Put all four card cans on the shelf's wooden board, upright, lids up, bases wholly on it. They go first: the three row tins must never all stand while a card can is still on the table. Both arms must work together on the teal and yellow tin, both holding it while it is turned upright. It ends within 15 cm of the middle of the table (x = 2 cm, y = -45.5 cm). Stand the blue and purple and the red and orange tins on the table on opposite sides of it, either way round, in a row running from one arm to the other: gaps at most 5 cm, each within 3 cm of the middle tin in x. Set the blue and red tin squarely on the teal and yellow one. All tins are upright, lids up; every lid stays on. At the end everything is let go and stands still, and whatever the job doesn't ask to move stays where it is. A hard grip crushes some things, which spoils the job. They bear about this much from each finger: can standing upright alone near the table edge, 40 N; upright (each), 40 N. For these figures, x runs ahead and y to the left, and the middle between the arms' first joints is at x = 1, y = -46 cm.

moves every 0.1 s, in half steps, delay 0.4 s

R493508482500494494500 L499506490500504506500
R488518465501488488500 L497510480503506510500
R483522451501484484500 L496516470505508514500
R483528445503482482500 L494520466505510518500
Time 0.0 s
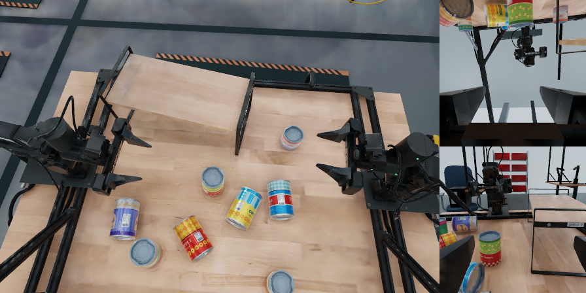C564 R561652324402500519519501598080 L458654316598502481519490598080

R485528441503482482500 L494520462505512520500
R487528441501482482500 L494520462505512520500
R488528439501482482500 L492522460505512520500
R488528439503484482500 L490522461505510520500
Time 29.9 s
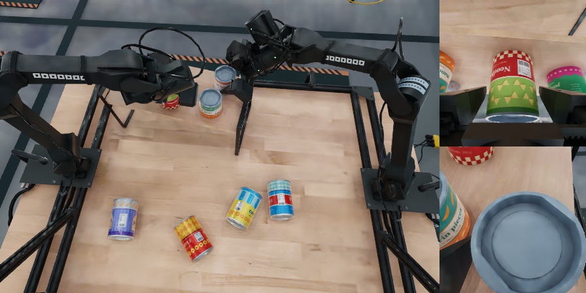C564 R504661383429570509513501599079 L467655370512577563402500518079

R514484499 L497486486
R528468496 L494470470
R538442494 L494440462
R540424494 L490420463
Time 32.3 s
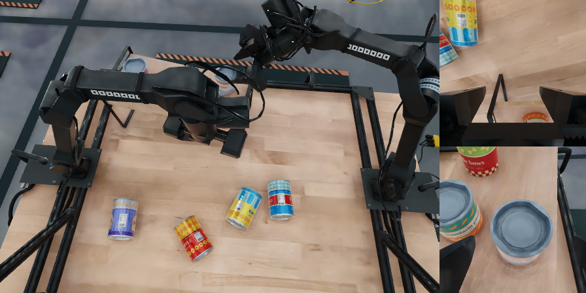C564 R511648382429570508513501599079 L499656323514599510409509540079

L535532450482508499500
L533534450482508499500
L533536450480508499500
L531538452482508501500
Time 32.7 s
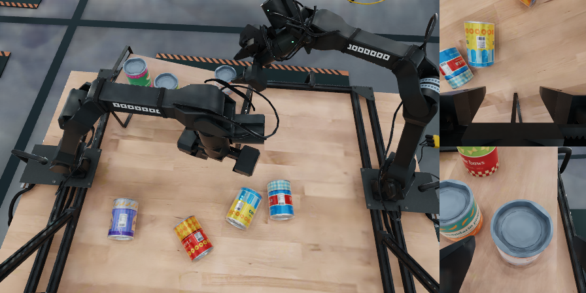C564 R511648382429570508513501599079 L506663313513599497411513543079

L520522471490506501500
L515520477490504501500
L517522477490504501500
L515526475490504501500
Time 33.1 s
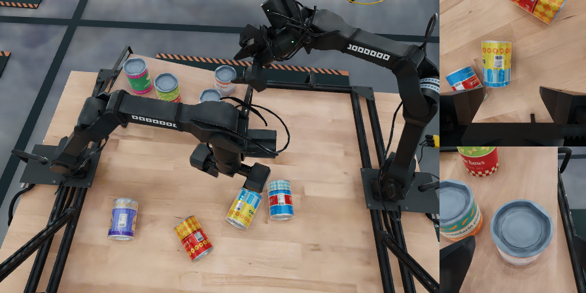C564 R511648382429570508513501599079 L512670304512598484413519546079

L509518481494504500500
L507514488494502498500
L507514490
L508516492496502500500
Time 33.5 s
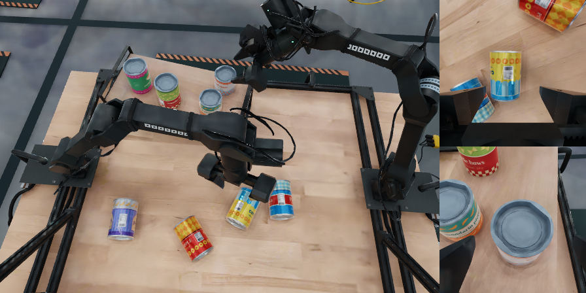C564 R511648382429570508513501599079 L514674300511597478414521547079

L506512494
L504510494
L504508494498500500500
L504506494
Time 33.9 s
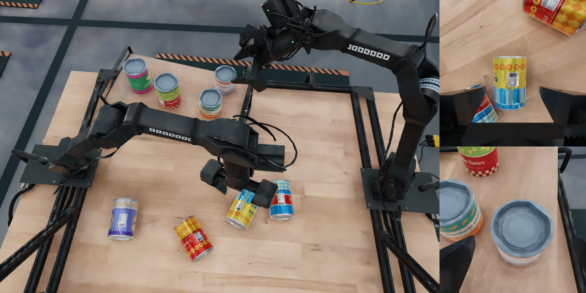C564 R511648382429570508513501599079 L515678298511596475415522547079

L504508496498500500500
L504508496498502500500
L502504498
hold
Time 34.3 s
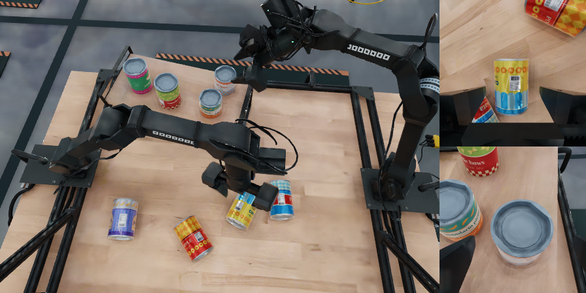C564 R511648382429570508513501599079 L516679297511596473415523548079

hold
hold
hold
L504514496
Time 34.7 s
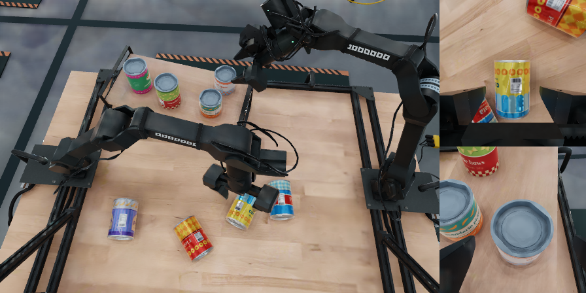C564 R511648382429570508513501599079 L516680296510596473415523548079

L506528492
L505544486
L505552482
L507548484
L505542488
L504528492498498500495
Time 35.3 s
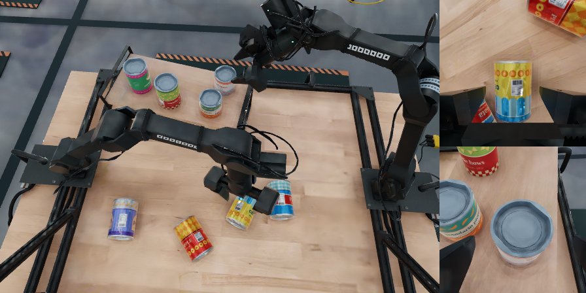C564 R511648382429570508513501599079 L517686294511595472416523548079

L502522494500500500495
L502510498500500498479
L500502500500500500481
L500500500500500500489
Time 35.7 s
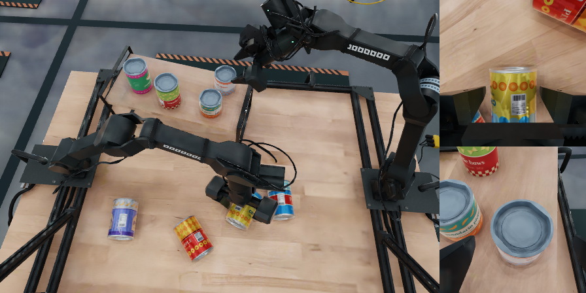C564 R511648382429570508513501599079 L518694292511595472415524548077

L500500500500500500491
L500500500500500500491
L500500500500500500490
L500476500500498498490
